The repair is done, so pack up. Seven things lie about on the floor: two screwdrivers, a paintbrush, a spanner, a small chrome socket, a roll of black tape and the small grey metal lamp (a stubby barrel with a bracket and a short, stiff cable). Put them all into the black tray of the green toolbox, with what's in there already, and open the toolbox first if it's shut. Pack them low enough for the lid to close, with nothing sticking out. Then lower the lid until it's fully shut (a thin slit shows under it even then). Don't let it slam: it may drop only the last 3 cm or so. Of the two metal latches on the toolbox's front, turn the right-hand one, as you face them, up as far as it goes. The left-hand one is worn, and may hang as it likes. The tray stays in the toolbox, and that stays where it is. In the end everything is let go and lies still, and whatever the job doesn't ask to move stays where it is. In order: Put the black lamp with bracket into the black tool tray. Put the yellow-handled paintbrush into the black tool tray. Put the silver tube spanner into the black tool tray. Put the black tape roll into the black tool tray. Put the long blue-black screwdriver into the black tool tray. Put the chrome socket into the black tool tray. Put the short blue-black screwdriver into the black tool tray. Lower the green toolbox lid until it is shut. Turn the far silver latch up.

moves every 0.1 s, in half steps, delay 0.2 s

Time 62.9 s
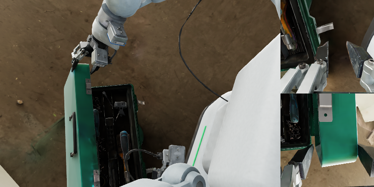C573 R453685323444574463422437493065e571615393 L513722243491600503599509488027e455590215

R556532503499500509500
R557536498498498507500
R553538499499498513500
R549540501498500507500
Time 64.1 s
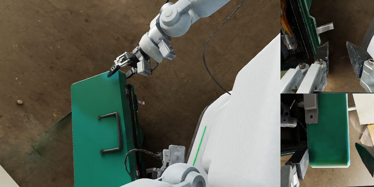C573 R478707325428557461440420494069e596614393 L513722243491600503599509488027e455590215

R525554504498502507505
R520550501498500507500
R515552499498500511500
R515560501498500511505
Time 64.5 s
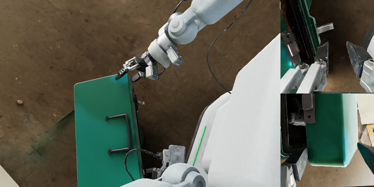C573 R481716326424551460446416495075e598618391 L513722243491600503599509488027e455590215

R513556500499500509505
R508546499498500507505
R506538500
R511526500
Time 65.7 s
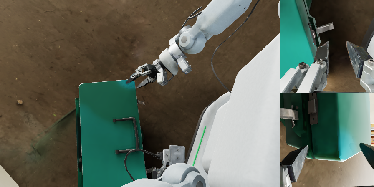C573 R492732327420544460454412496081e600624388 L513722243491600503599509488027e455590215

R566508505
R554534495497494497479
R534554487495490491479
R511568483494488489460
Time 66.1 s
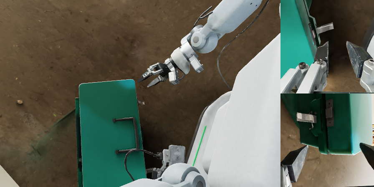C573 R504734328420544458453412496076e603623388 L513722243491600503599509488027e455590215

R499572479495486487460
R494560485497488491460
R492556479497490492463
R492564473497490491475
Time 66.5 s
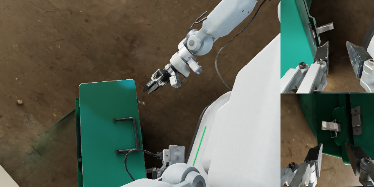C573 R505746324428547449447415496024e599630386 L513722243491600503599509488027e455590215

R491550471495492493490
R488534474e490536478
R486530467e494534477
R487514464
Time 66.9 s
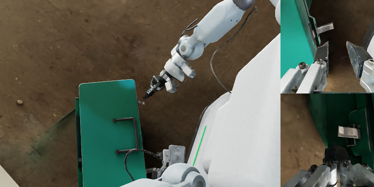C573 R503756319432549445444417495000e594638382 L513722243491600503599509488027e455590215

R492500477
R502484493
R508470497
R508464504
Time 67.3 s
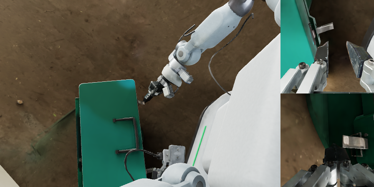C573 R502756314433549445444417495000e594640381 L513722243491600503599509488027e455590215

R504464499
R496462495
R492460495
R484460497
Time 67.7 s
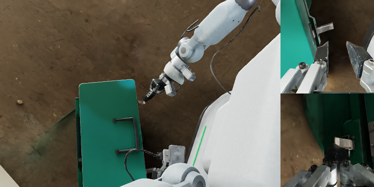C573 R503750314433550445443418495000e596635383 L513722243491600503599509488027e455590215

R482464498
R478472498
R478478498
R478484498
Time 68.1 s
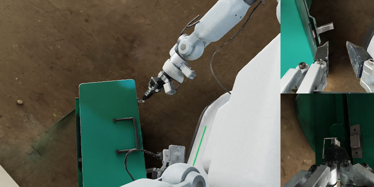C573 R500743314433549445443418495000e597632385 L513722243491600503599509488027e455590215

R483488500
R483490500
R483490500
R485490499
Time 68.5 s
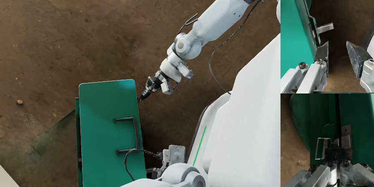C573 R498742314433550445443418495000e597632385 L513722243491600503599509488027e455590215

R485488499
R485488499
R485488501
R485488501
R485488499
R485490501
R485490501
R511480513
R535470525
R534478522
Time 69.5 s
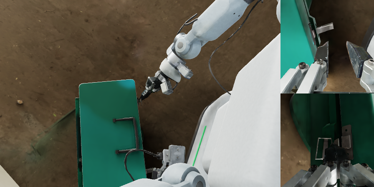C573 R499741314433550445443418495000e598630386 L513722243491600503599509488027e455590215

R544468526499500498540
R554440537499498498540
R550426550501500497540
R534418534499500498540
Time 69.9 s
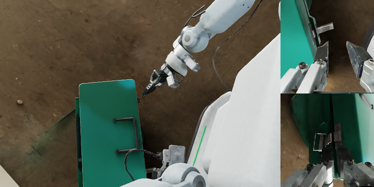C573 R507732322432549445444417495027e603620389 L513722243491600503599509488027e455590215

R517450511498498501530
R507484502500498500519
R504502494499498498506
R505504496
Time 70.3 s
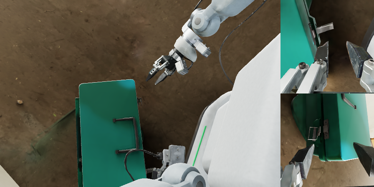C573 R510721327432549445444417496068e608608392 L513722243491600503599509488027e455590215

R504504499
R504504499
R504504499
R504502499
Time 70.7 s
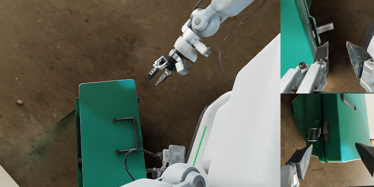C573 R510721327433549445444418495069e608608392 L513722243491600503599509488027e455590215

hold
hold
hold
hold
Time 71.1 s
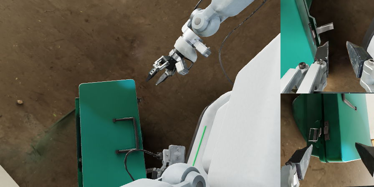C573 R511721327433549445443418495069e608608392 L513722243491600503599509488027e455590215

hold
hold
hold
hold
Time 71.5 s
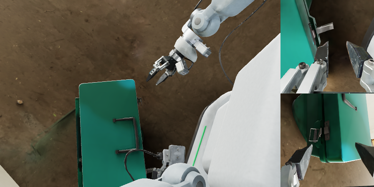C573 R511721327433549445443418495069e608608392 L513722243491600503599509488027e455590215

hold
hold
hold
hold
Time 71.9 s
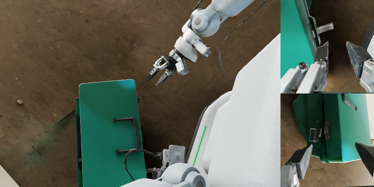C573 R511721327433549445443418495069e608608392 L513722243491600503599509488027e455590215

done
